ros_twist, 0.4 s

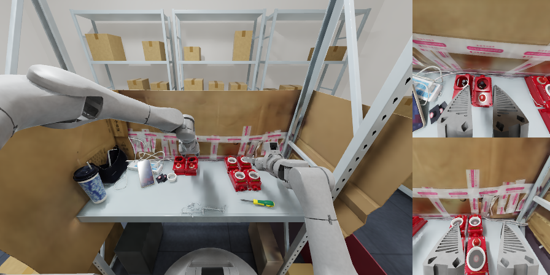R 500 -249 146, 87 0 -50, 0 -100 0, 119. L 566 117 118, 57 4 -82, 6 -100 0, 67. Base. Camera -117 26 618, 88 0 -48, 0 -100 0

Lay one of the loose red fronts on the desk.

right_twist: {linear: {x: 0.000, y: 0.000, z: 0.000}, angular: {x: 0.00, y: 0.00, z: 0.00}}
right_gripper: {position: 0.119}
left_twist: {linear: {x: 0.035, y: -0.003, z: -0.065}, angular: {x: 0.00, y: 0.00, z: 0.00}}
left_gripper: {position: 0.068}
cmd_vel: {linear: {x: 0.000, y: 0.000}, angular: {z: 0.000}}
